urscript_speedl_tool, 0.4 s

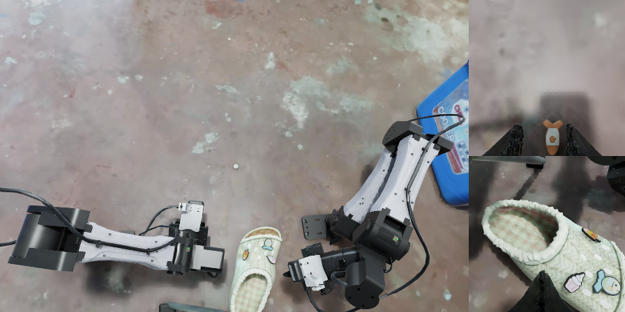R 161 728 -20, -76 63 -18, -24 -1 97, 0. L -85 859 116, 4 82 57, 99 3 -11, 33. Camera 883, 4 93 35, 100 -4 0

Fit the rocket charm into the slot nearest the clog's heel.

speedl(in_tool([0.000, 0.000, 0.000, 0.00, 0.00, 0.00]), a=5) # right
rq_move(255) # right
speedl(in_tool([0.000, 0.000, -0.001, 0.00, 0.00, 0.00]), a=5) # left
rq_move(167) # left
